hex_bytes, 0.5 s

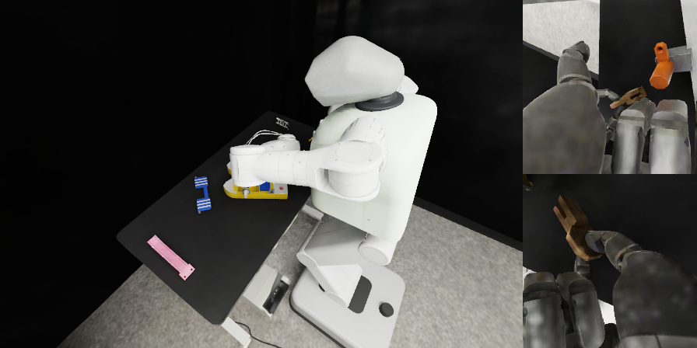R 260 887 876, -77 63 -12, -32 -21 93, 3, tips -38 -90 190, -39 -101 192, -24 -79 96, -4 -83 91, 16 -88 80. L 179 836 783, 27 93 -25, -21 31 93, 92, tips -57 44 199, -58 153 198, -25 76 100, -5 79 94, 14 83 85. Camera 935, 0 74 67, 100 0 0

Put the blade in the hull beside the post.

83F6A98A47848B0A28FFF800800800800800800800800800800800800800800800800800800800800800001800800800800800800800800800800800800800800800
